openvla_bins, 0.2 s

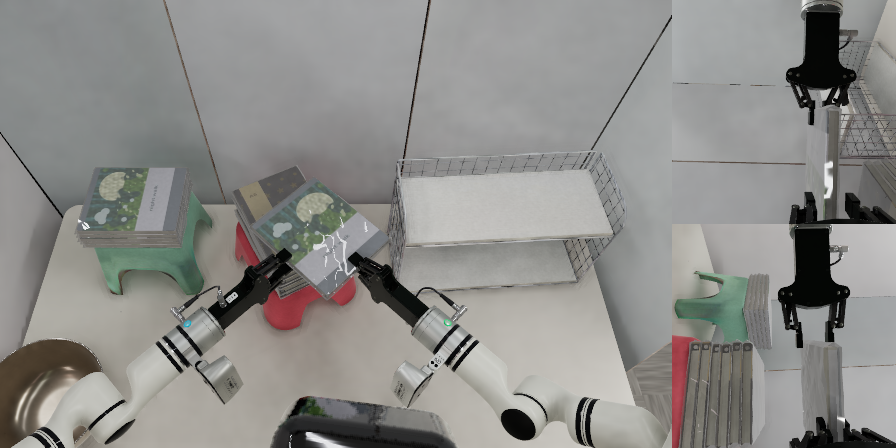R 34 62 864, -71 -59 38, 0 -55 -84, 12. L -85 64 861, 71 -59 39, 0 55 84, 34. Camera 1048, 0 -54 -84

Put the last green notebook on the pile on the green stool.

128 127 128 128 128 128 0 130 126 130 128 128 128 152
